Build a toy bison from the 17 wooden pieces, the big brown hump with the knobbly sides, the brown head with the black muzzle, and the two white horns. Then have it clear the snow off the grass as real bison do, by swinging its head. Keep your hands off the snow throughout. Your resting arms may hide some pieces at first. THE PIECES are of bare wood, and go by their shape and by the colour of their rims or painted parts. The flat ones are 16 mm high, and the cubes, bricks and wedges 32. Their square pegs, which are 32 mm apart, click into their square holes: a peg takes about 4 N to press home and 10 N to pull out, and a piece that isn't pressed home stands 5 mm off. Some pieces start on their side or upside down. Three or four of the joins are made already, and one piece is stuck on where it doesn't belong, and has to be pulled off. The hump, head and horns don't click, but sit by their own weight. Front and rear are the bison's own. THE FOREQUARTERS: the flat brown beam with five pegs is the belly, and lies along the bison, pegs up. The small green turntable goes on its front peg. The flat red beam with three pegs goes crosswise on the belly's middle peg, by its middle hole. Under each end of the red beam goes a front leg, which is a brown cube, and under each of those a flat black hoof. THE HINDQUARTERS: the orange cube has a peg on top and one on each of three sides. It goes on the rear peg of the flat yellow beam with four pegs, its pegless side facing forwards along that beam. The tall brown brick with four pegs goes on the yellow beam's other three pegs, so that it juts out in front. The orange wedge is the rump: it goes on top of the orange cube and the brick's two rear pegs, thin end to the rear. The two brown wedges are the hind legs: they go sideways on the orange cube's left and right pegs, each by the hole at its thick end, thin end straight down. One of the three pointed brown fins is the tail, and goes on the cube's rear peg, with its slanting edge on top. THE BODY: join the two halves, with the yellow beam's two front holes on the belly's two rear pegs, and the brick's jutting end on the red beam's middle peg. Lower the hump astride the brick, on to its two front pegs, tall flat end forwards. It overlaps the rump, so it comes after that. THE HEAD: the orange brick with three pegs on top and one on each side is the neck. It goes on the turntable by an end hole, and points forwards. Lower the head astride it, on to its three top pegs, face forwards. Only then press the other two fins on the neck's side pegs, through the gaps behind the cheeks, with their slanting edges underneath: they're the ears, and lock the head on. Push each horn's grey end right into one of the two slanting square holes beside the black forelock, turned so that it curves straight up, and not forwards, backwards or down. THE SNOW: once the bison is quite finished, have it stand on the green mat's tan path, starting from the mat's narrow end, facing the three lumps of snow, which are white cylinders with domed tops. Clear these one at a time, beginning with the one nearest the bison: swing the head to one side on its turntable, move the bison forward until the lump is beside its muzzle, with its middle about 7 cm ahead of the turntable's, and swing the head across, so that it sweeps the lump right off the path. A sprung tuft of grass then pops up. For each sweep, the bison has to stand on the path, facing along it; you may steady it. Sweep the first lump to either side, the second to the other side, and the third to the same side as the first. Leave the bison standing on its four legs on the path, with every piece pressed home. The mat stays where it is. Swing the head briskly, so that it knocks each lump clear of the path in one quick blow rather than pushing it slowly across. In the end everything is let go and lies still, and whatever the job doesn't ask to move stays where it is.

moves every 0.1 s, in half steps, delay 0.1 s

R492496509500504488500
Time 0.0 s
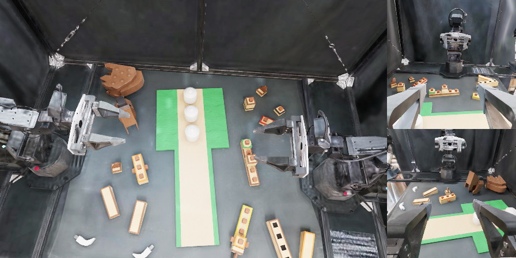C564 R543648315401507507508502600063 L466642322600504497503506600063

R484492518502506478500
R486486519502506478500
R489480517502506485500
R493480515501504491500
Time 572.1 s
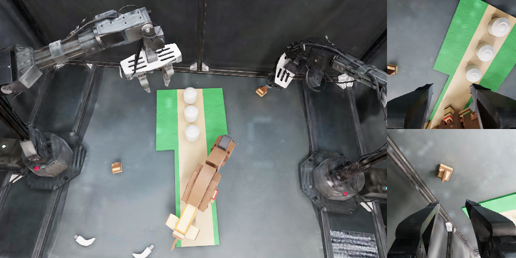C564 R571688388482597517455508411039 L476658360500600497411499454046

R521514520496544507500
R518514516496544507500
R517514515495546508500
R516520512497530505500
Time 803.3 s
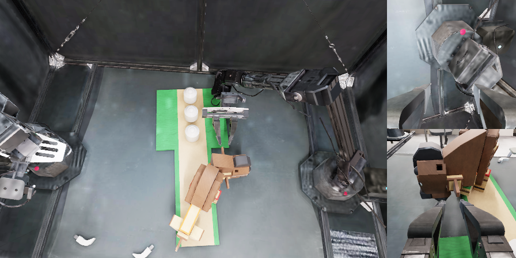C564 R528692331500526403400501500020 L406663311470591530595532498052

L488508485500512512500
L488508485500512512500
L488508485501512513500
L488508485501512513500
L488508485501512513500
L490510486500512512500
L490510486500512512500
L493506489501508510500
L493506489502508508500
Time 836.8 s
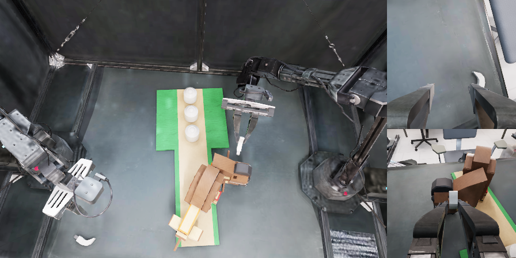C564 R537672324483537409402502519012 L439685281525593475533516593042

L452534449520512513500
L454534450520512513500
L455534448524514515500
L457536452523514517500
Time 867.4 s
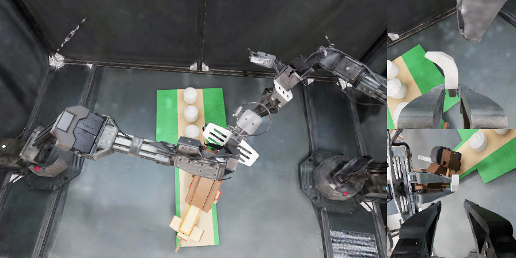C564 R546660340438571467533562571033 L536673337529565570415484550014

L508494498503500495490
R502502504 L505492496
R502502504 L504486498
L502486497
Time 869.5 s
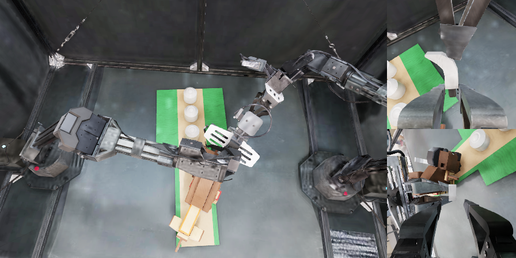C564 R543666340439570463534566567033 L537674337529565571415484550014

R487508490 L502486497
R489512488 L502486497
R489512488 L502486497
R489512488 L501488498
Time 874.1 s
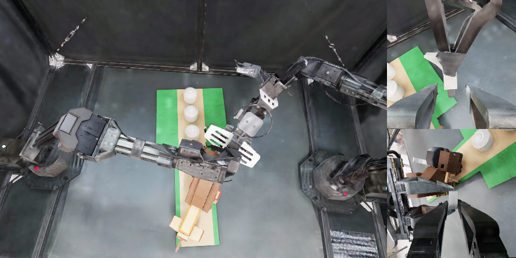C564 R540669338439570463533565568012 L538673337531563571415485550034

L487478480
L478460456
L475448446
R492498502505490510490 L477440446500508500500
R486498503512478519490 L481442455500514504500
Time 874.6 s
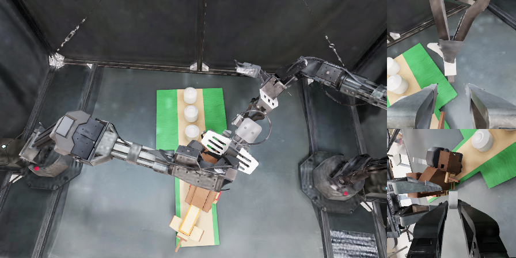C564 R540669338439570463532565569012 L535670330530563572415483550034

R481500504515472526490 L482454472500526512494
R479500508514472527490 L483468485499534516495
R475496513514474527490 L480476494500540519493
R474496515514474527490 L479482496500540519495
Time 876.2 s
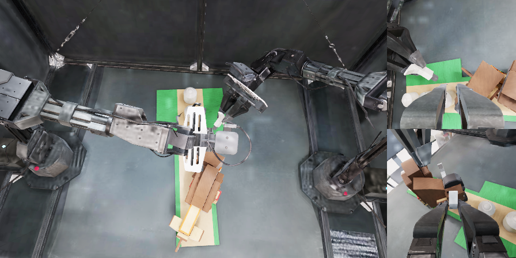C564 R523667341434542437441522577012 L519660323546581536505457590010

R485506493514470527490 L454500514498536522490
R489508491514472527490 L453500511498536522490
R488526478507482519490 L452500513498536522500
R487542468502492508490 L451500514496536521500
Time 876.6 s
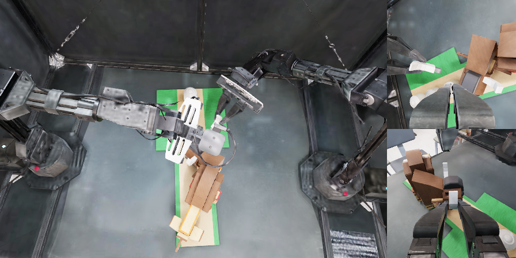C564 R521668340439538431426504567012 L512659323543587526533458585000

R490534475 L450502511496536521500
R498518485 L450504511497536524500
R500506496 L450504511497536524500
R502502497 L451502510497536524500
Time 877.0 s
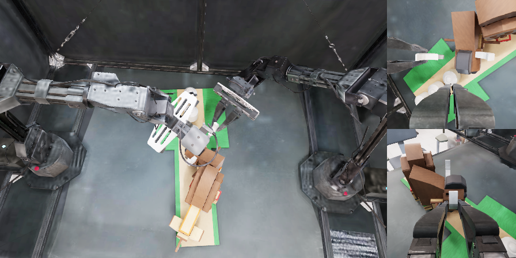C564 R519673336439537430425501566012 L504658324536592517558464573000

R502504497 L453502511498536522500
L453502508498536522500
L455500507498536522500
R502504497 L457500508497536524500
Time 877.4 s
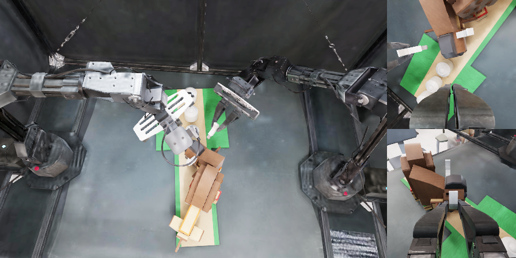C564 R519673336439537430425501566012 L497658325527596512577471557000

L460498508496536521500
L465496507496534521500
L477496502496522514500
L482498503497520512500
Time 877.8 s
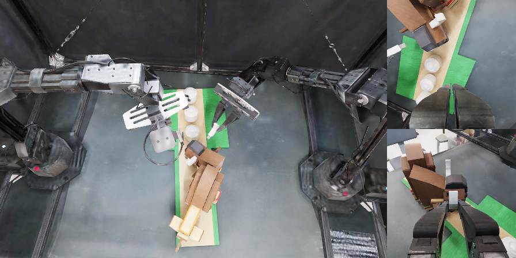C564 R519673336439537430425502566012 L489658326515599507592484536000

L482500503496522514500
L482502503496522514500
L489506503495514511500
L490506501495516511500
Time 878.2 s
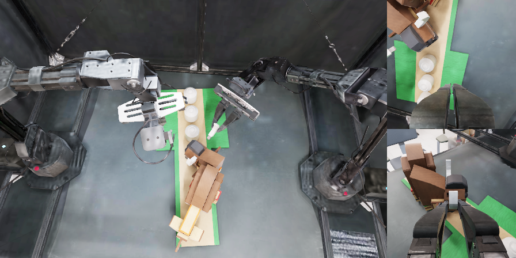C564 R519673336439536429425502566012 L485657327509599507597490523000

L490508501496518514500
L487508501495522516500
L490510501496518514500
L496512500495508508500
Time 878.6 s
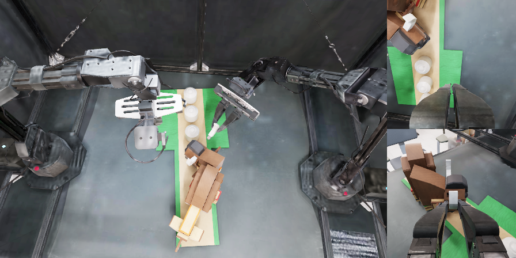C564 R519673336439536429425502566012 L482656327504600506599496511000

L501512498496502507500
L503510499495500504500
L504512498495500504500
L504512498495500504500
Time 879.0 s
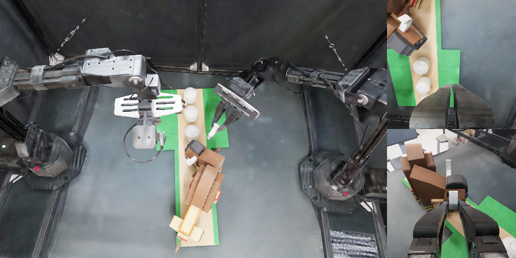C564 R519673336439536429425502566012 L481656327502600506600497509000

L504512498495500504500
L504512498495500504500
L504512498495500504500
L504512498495500504500
L503508499
L502504501
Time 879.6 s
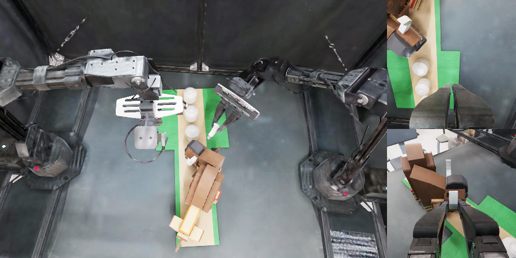C564 R519673336439536429425502566012 L482657326501600505600498509000

hold
hold
hold
hold
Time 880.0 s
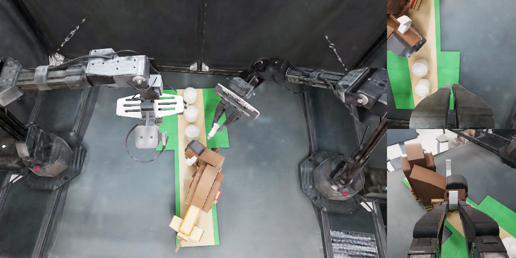C564 R519673336439536429425502566012 L482658327501600505600499509000

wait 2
R497506493
R495510490
R494512487
R496510488
R495510490
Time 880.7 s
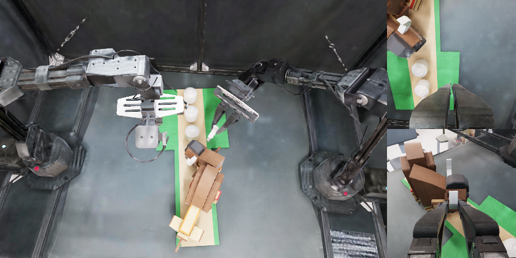C564 R519675335439536429425502566012 L482658327500600504600499509000

R493510489
R492512486
R493512484
R496508488
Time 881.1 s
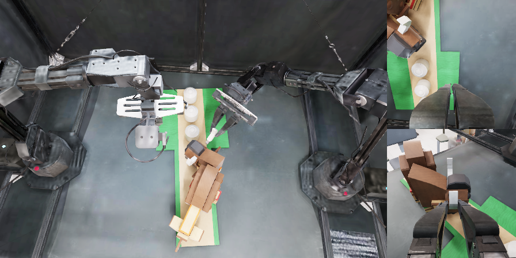C564 R518676333439536429425502566012 L482658327500600504600499509000

R500504493
hold
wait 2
R497504493
R495506490
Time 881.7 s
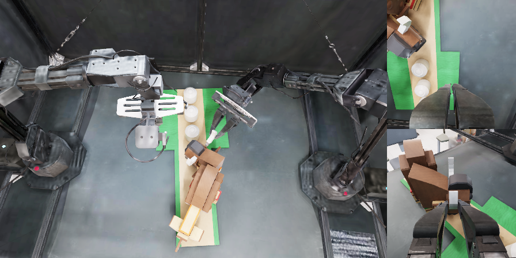C564 R518677332439536429425503566012 L482658327500600504600499509000

R496506491
R499504494
R498504496
R494508494
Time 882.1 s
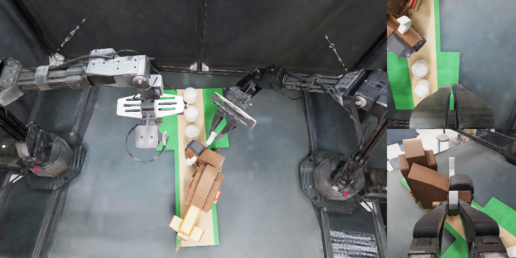C564 R518678331439536429425502566012 L482658327500600504600499509000

R493510493
R492508490
R496506495
R498504496
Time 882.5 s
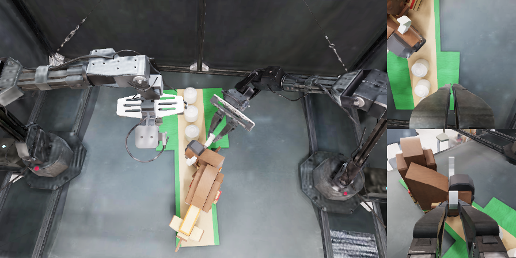C564 R516679330439536429425502566012 L482658327500600504600499509000

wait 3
R498502496
R494504494
R494506491
R494508491
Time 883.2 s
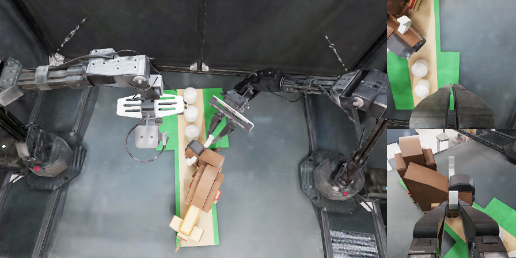C564 R516680329439537430425502566012 L482658327500600504600499509000

R495508490
R495508485500496500490
R497506486
R498506485
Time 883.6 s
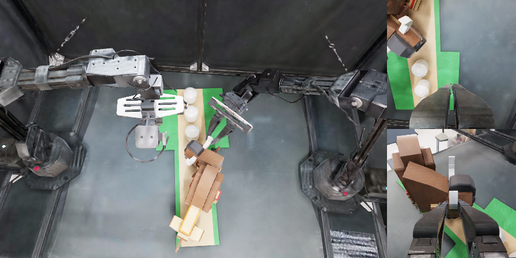C564 R515680329439536430425502566012 L482658327500600504600499509000

R497504486
R500506486
R500506486
R501502491
R500500496501498498490
R502500497
hold
R502500497
hold
R502500497
R502500497
R502500497
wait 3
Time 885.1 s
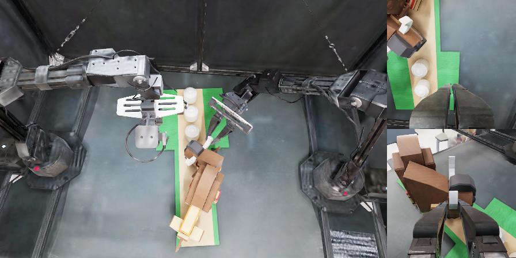C564 R515680329439536430425502566012 L482658327500600504600499509000

hold
hold
hold
hold
R499498497500500500517
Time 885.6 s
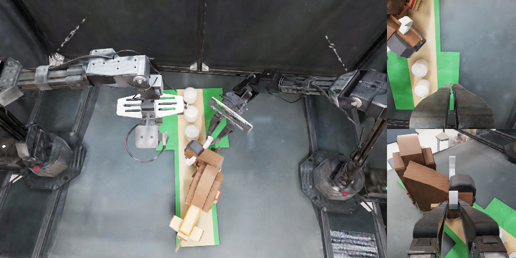C564 R515680329439537430425502566012 L482658327500600504600499509000

R499498497500500500517
R516488519499500502514
R533476549
R544464570503506499500
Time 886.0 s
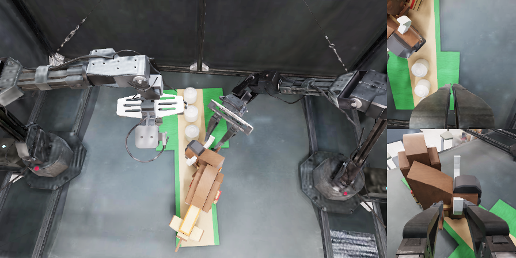C564 R517681327442537427422503563028 L482658327500600504600499509000

R547456576508506498500
R540452560522504490507
R534448547533502485507
R521448520539500482509
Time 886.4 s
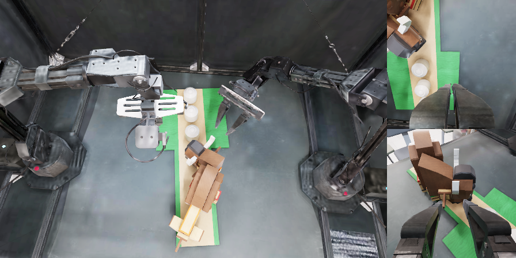C564 R525675336445546430422503563032 L482658327500600504600499509000

R509450501539500482506
R494452475539498482508
R485452460539496482505
R477456450537496483507
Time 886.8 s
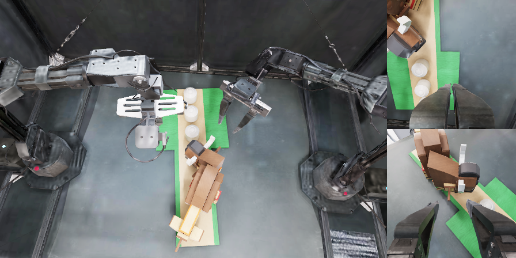C564 R527668333456568442421500561042 L482658327500600504600499509000

R473460445536498485505
R471464441532498487507
R469468440531498489500
R466472441528498489506
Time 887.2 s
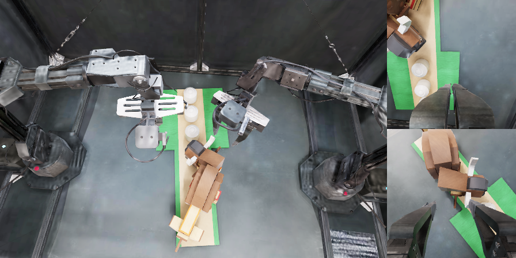C564 R524663321469585457418499558050 L482658327500600504600499509000

R463474439527498491500
R463480439525498490500
R463486439524498489500
R462492436525498487500
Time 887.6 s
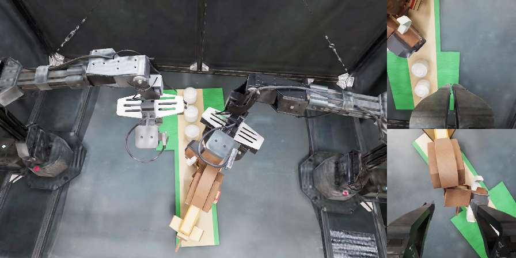C564 R519659308477593472417496555055 L482658327500600504600499509000

R459494437525498487500
R459498434525496487500
R459502437525496487500
R460506435526498485500
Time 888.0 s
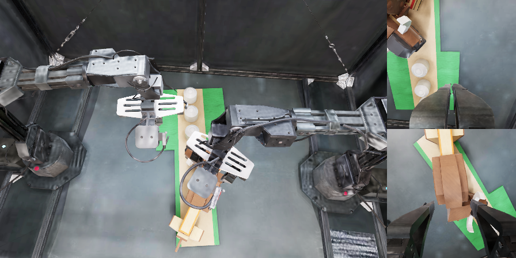C564 R513659295487598488415496552055 L482658327500600504600499509000

R460508435526498485500
R462514436527498484500
R461518438529496483500
R464530444532496480500
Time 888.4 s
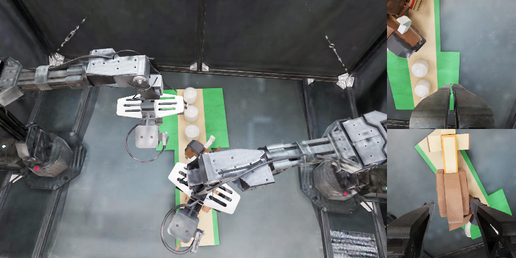C564 R508661283498600506413496549055 L482658327500600504600499509000

R467538451534496479500
R479526473522500488500
R486530489519500488500
R485534498519500488500
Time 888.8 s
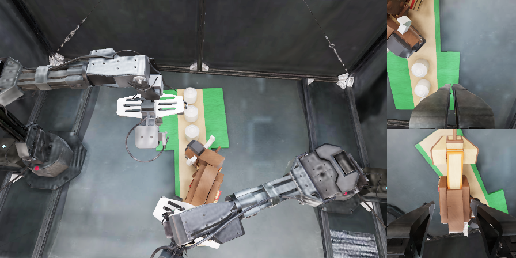C564 R504667273510596524411498545055 L482658327500600504600499509000

R487538501520500487500
R492532502514498492500
R493524503507496497500
R493520507503498499500
